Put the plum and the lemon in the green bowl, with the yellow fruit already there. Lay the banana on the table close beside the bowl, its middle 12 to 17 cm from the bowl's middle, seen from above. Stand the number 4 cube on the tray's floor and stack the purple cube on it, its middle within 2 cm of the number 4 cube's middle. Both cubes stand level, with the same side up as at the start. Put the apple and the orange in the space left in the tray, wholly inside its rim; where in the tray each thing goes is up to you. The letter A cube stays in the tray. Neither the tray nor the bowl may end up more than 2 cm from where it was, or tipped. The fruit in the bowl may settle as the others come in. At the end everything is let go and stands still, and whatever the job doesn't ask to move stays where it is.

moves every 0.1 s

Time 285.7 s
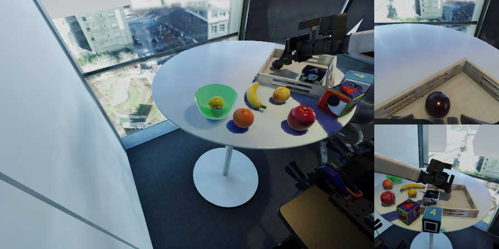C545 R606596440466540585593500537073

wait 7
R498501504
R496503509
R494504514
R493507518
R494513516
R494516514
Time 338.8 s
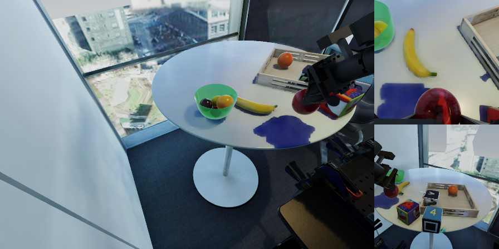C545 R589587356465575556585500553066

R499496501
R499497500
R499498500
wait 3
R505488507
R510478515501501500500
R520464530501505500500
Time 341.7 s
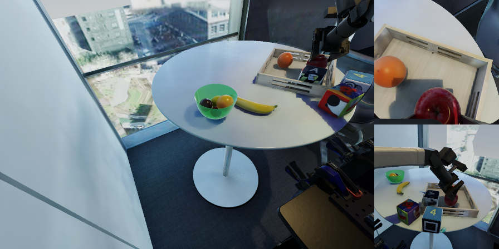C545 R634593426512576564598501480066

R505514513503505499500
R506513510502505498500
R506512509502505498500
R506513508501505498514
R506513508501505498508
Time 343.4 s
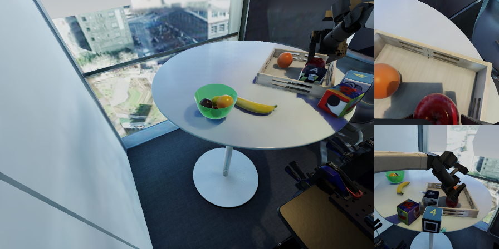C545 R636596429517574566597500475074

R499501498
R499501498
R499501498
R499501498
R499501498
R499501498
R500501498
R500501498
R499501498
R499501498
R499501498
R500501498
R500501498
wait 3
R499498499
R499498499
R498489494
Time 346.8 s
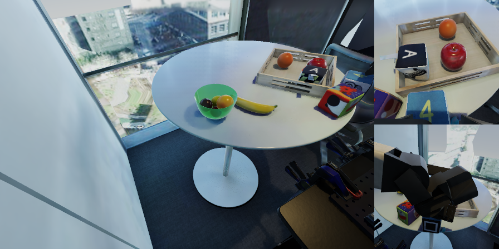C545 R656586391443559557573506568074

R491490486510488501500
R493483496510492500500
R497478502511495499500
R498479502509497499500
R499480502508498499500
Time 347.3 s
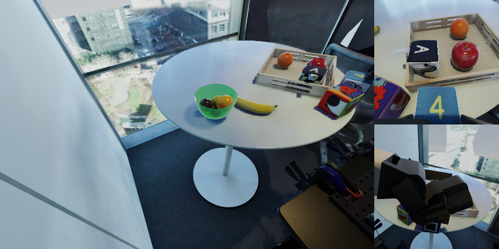C545 R654589387437557553567505574074

R500481502508498499500
R500483502507498499500
R501489502505499499500
R501496502
R502500502
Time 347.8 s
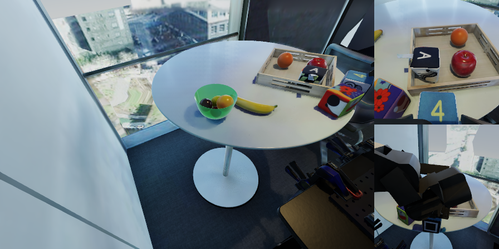C545 R653584387436554555565500576074

R502501502
R502501502
R501500502
R501501502
R501500502
R501500502
R501501502
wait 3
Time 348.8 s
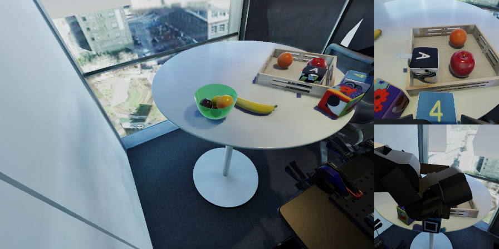C545 R654584387436554556565499576074

hold
R496503503
R492505505
R490508507499501501500
R489510506
R489512505
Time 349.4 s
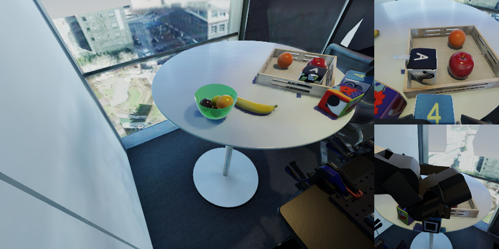C545 R653585389437553557566498575074

R491514504
R495515502
R497516501
R497515501
R497514501
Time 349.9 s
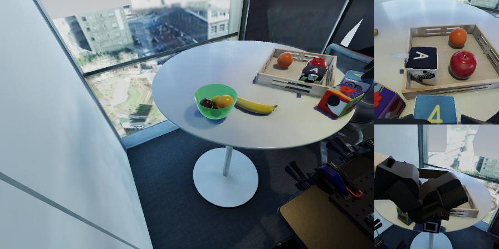C545 R652588390436552557566498575074

R497513501
R497513501497501500500
R497513501497502500500
R497514500497501500500
R497513499496501500500
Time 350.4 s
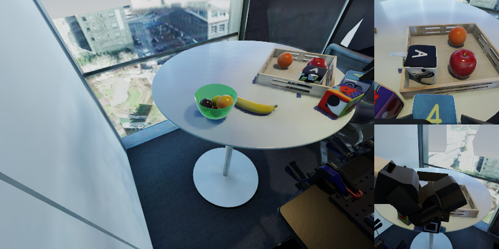C545 R652590390437551558566497575074

R497510500496501500500
R497509500496501500500
R497509499496501500500
R497509499496501500500
R497509499497501500500
R498509499497501500500
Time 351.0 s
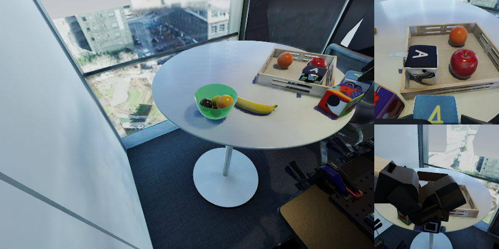C545 R651590390437552557566498575074

R500508499
R501505500
R502504501
R501503500
R501502500
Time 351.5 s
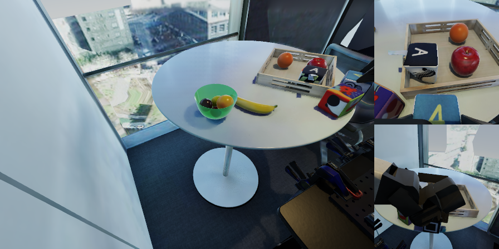C545 R651592390437553557567500574074

hold
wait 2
R500500500500500500495
R500500500500500500495
R500500500500500500490
R500500500500500500491
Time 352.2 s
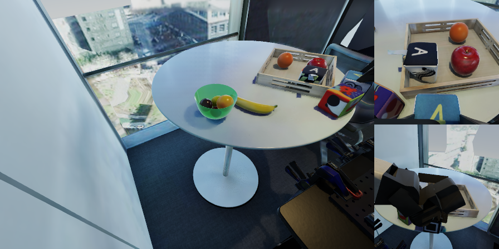C545 R651592390437553557567500574067

R500500500500500500492
R500500500500500500493
R500500500500500500495
R500500500500500500495
R500484500500500500505
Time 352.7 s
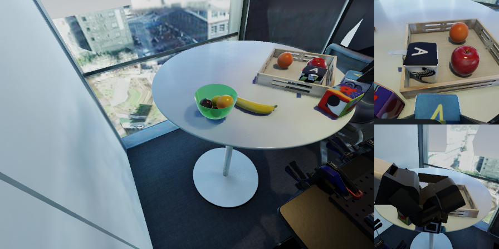C545 R651592390437553557567500574066

R500468500
R498441500500501500500
R496419501501503500500
R481417506500504501500
R466425508498504502500
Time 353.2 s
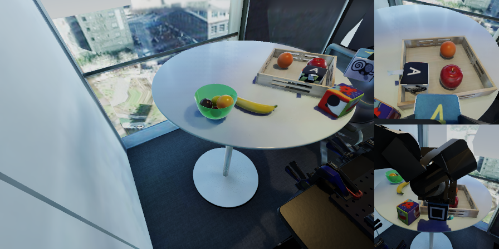C545 R652574394440552561569494572066

R444441516495506504500
R433453526494508505500
R428474536493510505500
R429489543493513504500
R434504546495515503500
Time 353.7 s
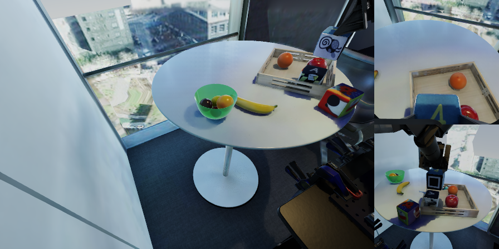C545 R620558409442553562572498570066

R438509548498515503500
R453517543501514502500
R466522540503513502500
R483526529504511502500
R495530523505510502500
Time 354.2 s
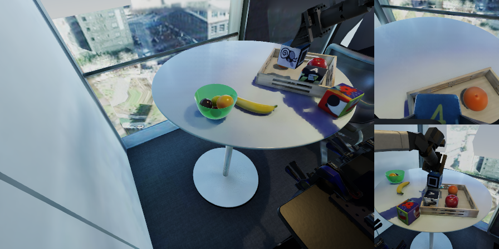C545 R600573421448556565579502562066

R502532515505508502500
R502525511506505502500
R500508511509503502500
R499495513511501502500
R498489511511501502500
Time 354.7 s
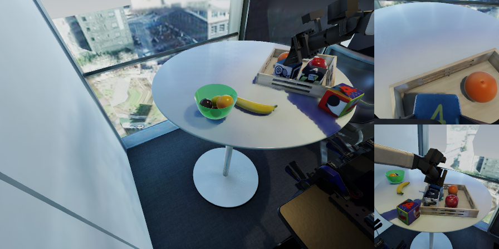C545 R601590424452557567582502557066

R499493507508500502500
R500492503505500502500
R501490500503500501500
R500490497
R500490497
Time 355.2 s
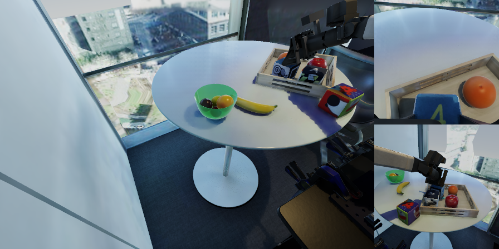C545 R601591426452553570582500557066

R500491497
R500490497
R500491497
R500490497
R500491497
R500492497
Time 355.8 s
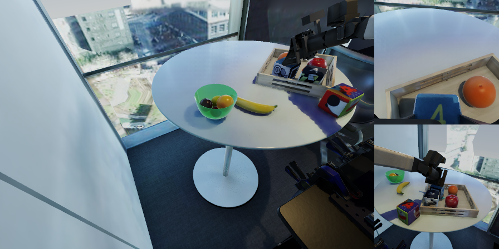C545 R601591425452553570582500557066

R500492498
R500493499
R500495500
R500496500
R500498500
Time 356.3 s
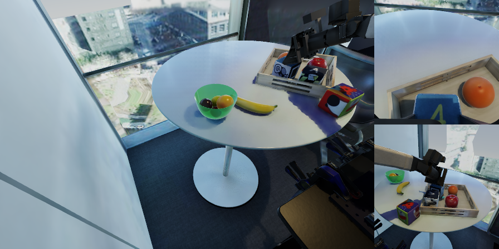C545 R601589425452553570582500557066

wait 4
R500498500
R500497501
R500497501
R500497501
R500497501
R500497501
R500497501501500500514
R500497501501500500508
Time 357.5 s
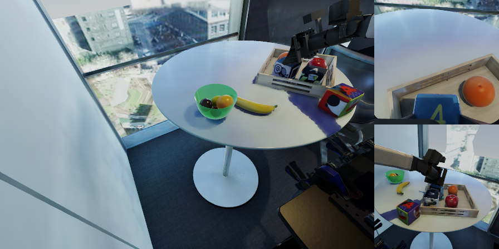C545 R601589425452553570582500557071

R500498501501500500505
hold
hold
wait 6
R500486500
R500471500
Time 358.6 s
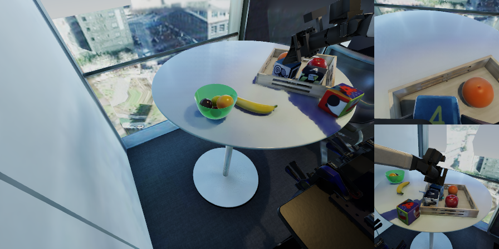C545 R601587425452552570582500557074

R504461490500501500500
R509460480499502500500
R516474462496503500500
R520485453494504500500
R526503445492506499500
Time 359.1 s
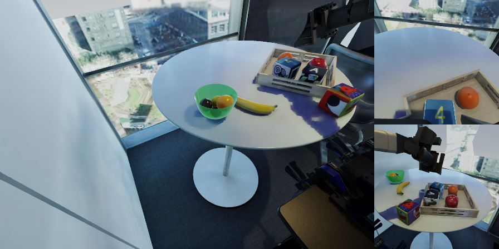C545 R603567416452547574583497556074

R530513446491507499500
R531521446492507499500
R531521448494507500500
R530521448495507500500
R530518450498507500500
